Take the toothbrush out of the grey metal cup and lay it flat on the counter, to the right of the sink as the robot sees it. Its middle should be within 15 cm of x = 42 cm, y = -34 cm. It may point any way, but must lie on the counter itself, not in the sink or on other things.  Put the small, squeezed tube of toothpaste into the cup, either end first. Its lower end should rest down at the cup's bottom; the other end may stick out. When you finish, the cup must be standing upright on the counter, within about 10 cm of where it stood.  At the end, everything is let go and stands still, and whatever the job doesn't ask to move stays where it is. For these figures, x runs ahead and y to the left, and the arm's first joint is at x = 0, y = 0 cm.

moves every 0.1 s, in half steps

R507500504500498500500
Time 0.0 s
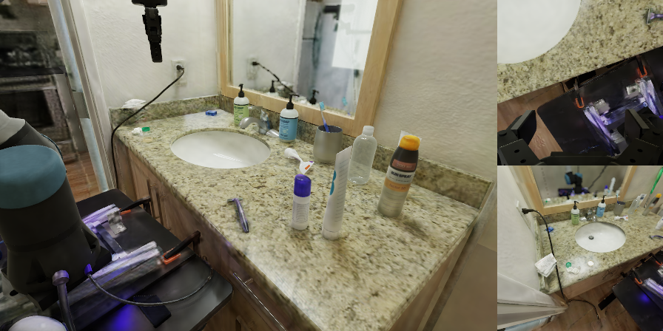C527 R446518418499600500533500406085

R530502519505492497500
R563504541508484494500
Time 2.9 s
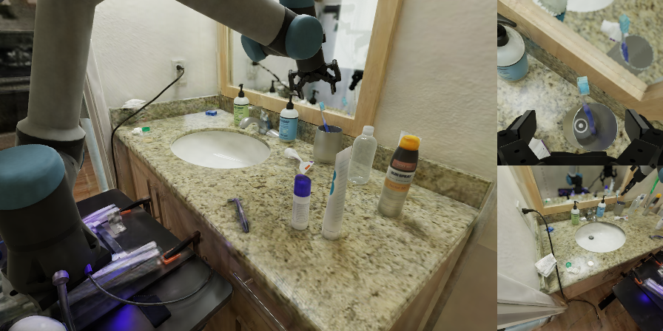C527 R556546458537585538592474470084

R510522503495492496481
R513530504495488494484
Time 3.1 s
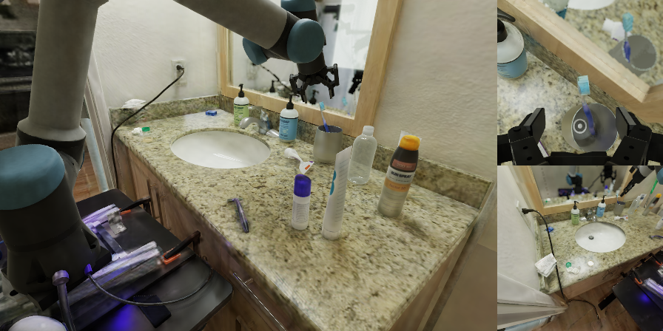C527 R557548458537585538592472473067

R513528506495488494480
R513530506495488494482
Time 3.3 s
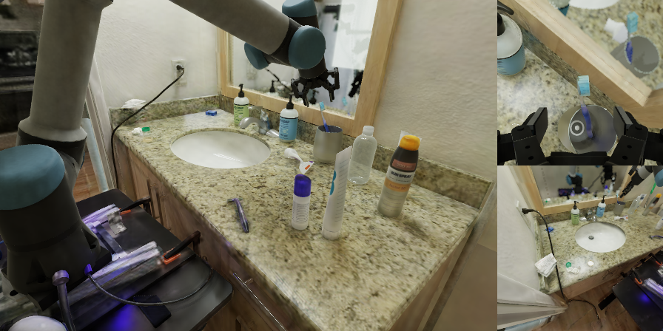C527 R558551459536585538593471477057

R513530506495490494484
R513528506495492494485
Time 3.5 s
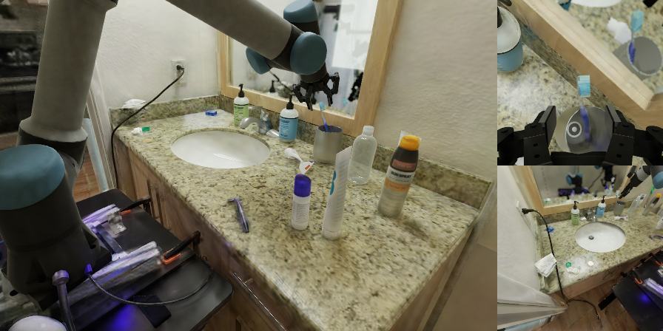C527 R559553459537585538593469480047

R512530508497492497487
R512526510497494497489
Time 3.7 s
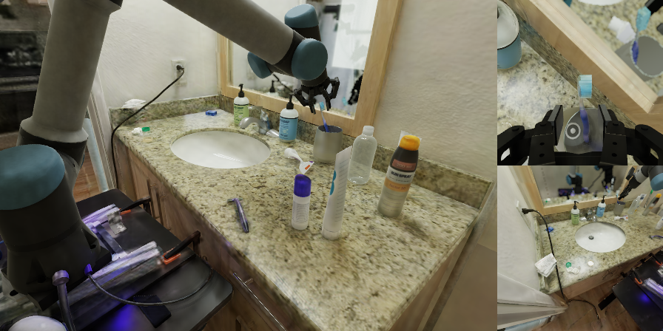C527 R560556460537585538593468483035

R512524510
R513524512499498498500
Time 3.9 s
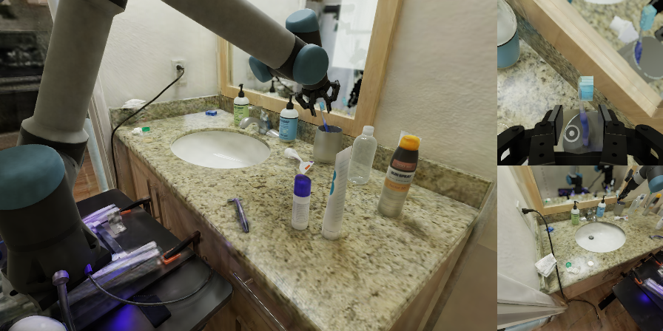C527 R561559460537585538593467484035

R512520510
R511516512498498499495
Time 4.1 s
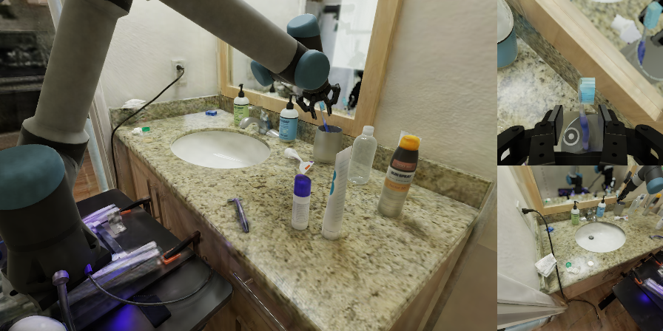C527 R562561461537585538593467484035

R510512509498498499495
R508512509500498500494
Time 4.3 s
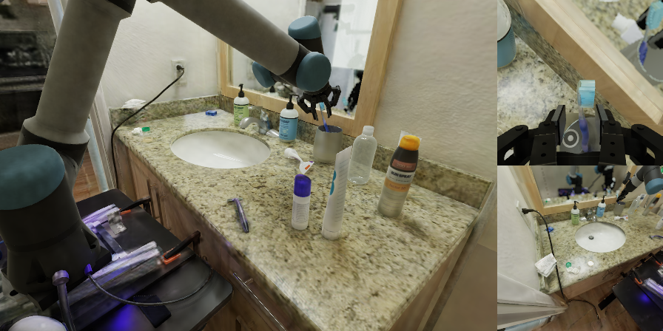C527 R562562462536585538593467485030

R506510508
R505506506
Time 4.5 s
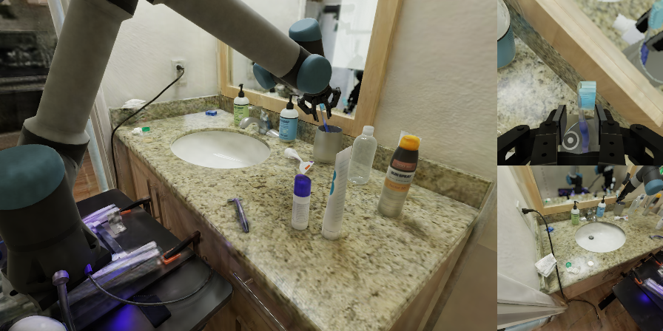C527 R563563462536585538593467485029

R505504506
R503500503501500498472
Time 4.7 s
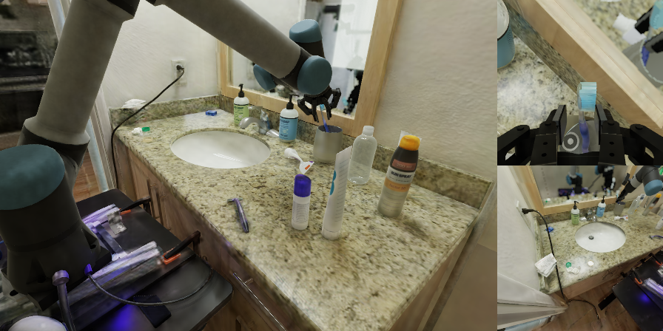C527 R563564463536585538593467485027

R503500503499500498472
R502500501498500499474
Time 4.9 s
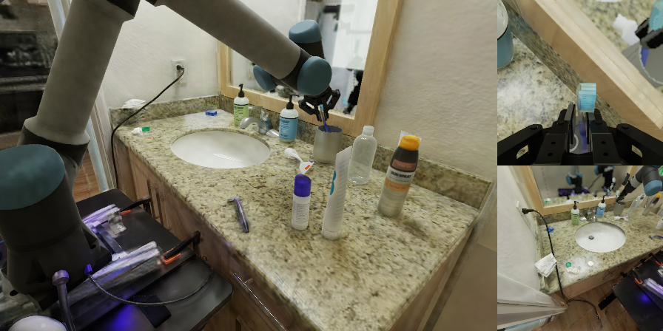C527 R563564463537585538593466485009

R501500502500500500489
R501500502500500500493
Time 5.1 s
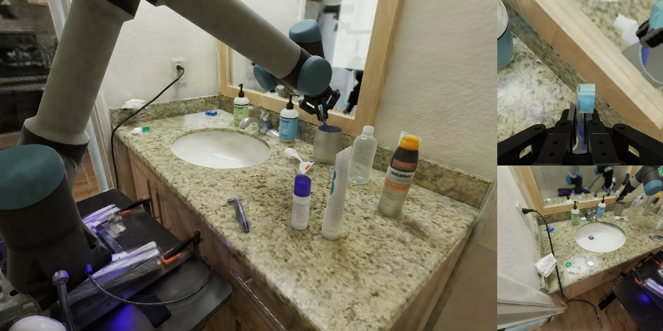C527 R563564463537585538593467485007

R501500502500500500493
R500490500500500500493
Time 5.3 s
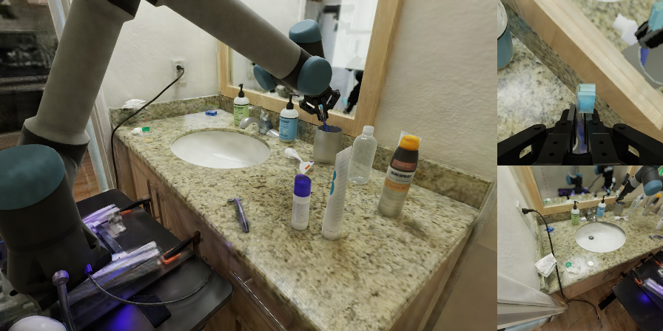C527 R563564463537585538593466485007

R499478502
R498446506
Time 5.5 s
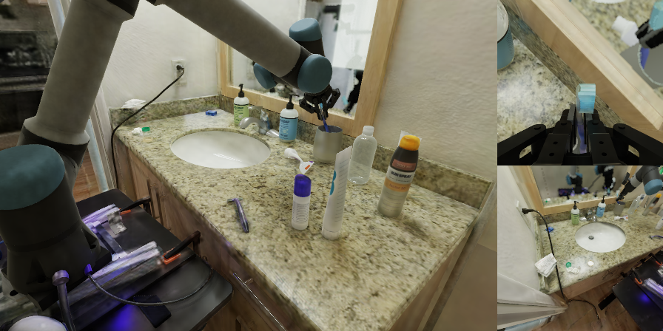C527 R563562463536585538593467485007

R496422507
R494402507
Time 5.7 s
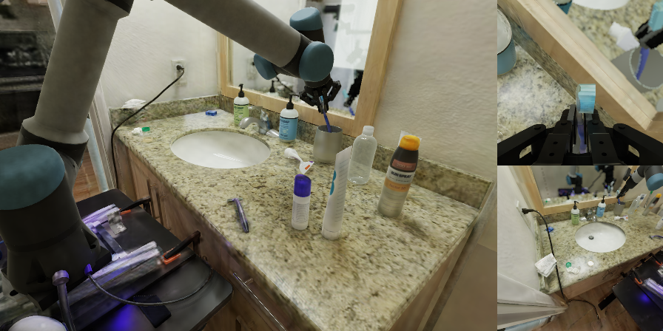C527 R563555464536585538593467485007

R494400507
R492400506498500499493
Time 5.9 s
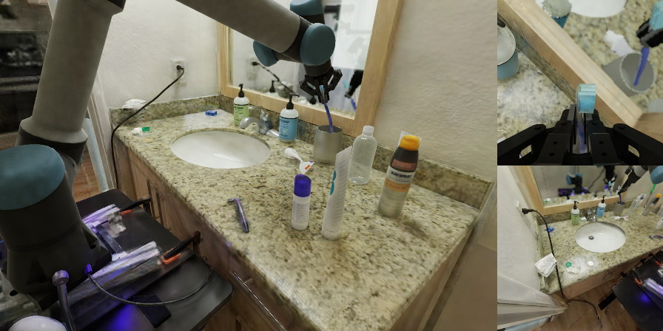C527 R562547464536585538593467486007

R491400504
R477406479489498501493
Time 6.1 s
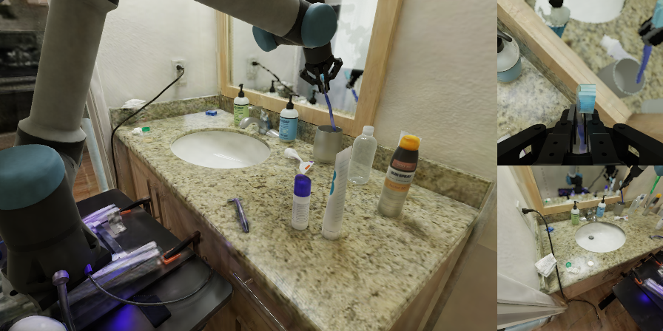C527 R561539464535586537594467486007

R465412456481494501493
R471442462483496501493
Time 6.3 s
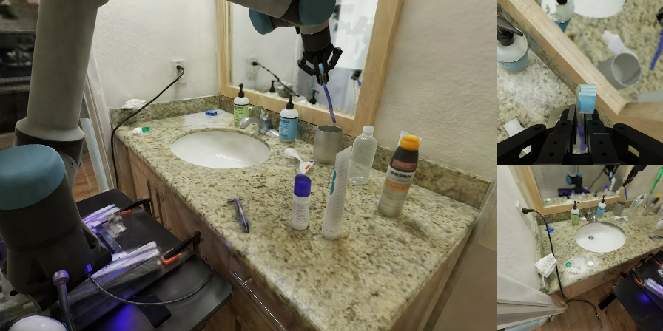C527 R558533460534589532594468490007

R488468484494498498493
R499488502
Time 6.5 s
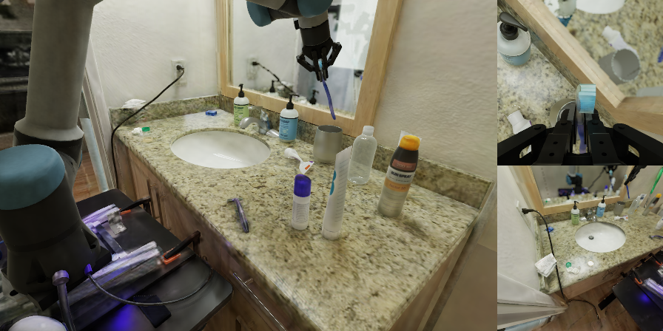C527 R557531459534589530594468491007

R498490501
R498490499
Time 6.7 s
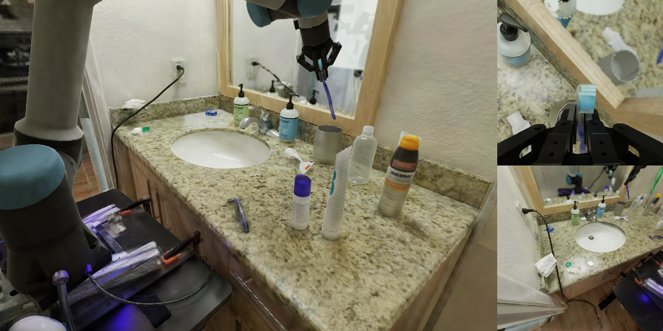C527 R557531459534589531594467491007

R498492499
R500494500
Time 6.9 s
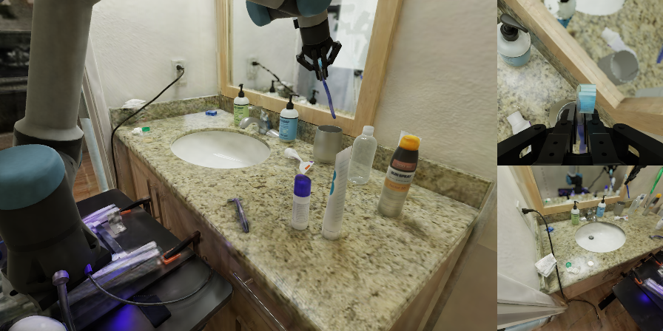C527 R557531459534589531594467491007

R500496500
hold
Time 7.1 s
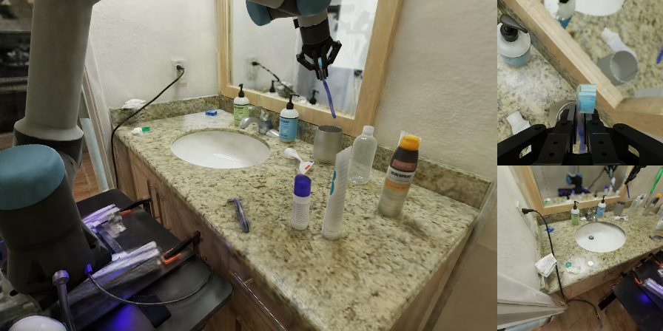C527 R557530459534589531594467491007

hold
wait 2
R497512495496500501493
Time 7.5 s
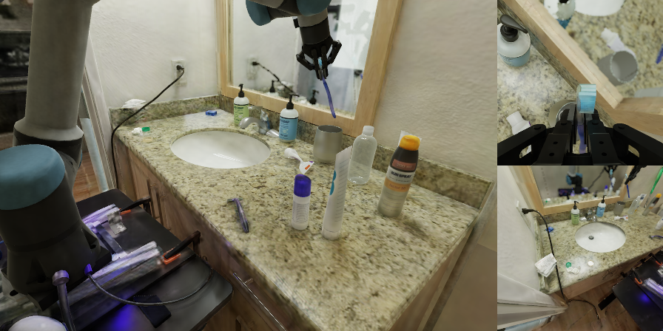C527 R557530459534589531594467491007

R487548480484498504493
R472596459469496508493
